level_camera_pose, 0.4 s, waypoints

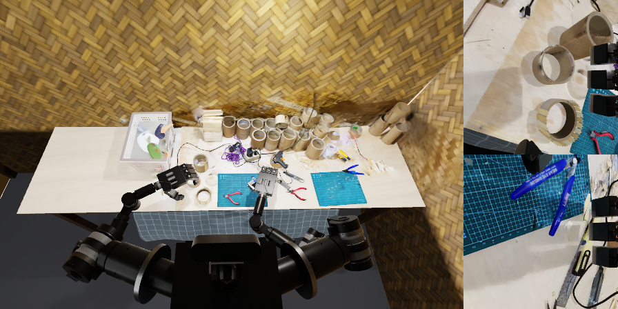R 198 1335 581, 4 100 2, -83 5 -56, 79, tips -110 -53 139, -133 -142 137, -108 -161 137, -84 -181 129. L -233 1227 495, 0 100 0, 38 0 92, 80, tips -109 51 140, -134 144 137, -109 163 137, -84 183 129. Camera 1378, 2 86 51, 100 -2 0
R549834395504600502417505444079t500500500i500500500m500500500r500500500 L442807374500600500538500592080t500500500i500500500m500500500r500500500

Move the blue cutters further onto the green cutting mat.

R549835396505600502417505444078t500499500m500499500r500501500
